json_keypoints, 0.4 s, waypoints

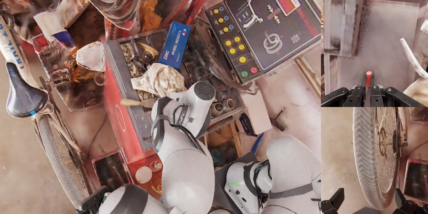R 204 229 -192, 40 31 -86, 17 -95 -26, 88. L 345 -269 -4, -1 -11 -99, 100 2 -1, 8. Camera 218 148 924, 21 -35 -91, -44 -87 23
{"right": {"points": [155.6, 192.4, -88.3, 194.6, 280.7, -177.9, 213.4, 177.6, -205.7]}, "left": {"points": [345.8, -255.8, 115.8, 358.7, -268.7, -3.7, 331.0, -269.2, -3.4]}}

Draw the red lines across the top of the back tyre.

{"right": {"points": [155.2, 192.6, -87.5, 194.4, 280.5, -177.4, 213.3, 177.4, -204.7]}, "left": {"points": [345.6, -254.2, 121.4, 367.9, -266.8, 1.9, 321.7, -267.8, 2.3]}}
